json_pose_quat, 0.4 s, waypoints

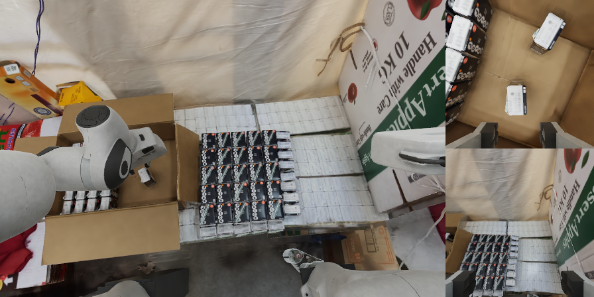R 237 -271 560, 55 0 -83, 0 -100 0, 78. L 386 248 139, -6 -3 -100, 38 -92 1, 38. Camera 111 12 859, 40 -3 -91, -9 -100 0
{"right": {"position": [0.237, -0.271, 0.560], "rotation": [0.001, -0.958, 0.001, -0.288], "gripper": 0.078}, "left": {"position": [0.386, 0.248, 0.139], "rotation": [0.009, 0.980, 0.195, -0.031], "gripper": 0.038}}

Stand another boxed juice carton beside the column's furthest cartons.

{"left": {"position": [0.390, 0.253, 0.091], "rotation": [0.011, 0.976, 0.212, -0.043], "gripper": 0.040}}
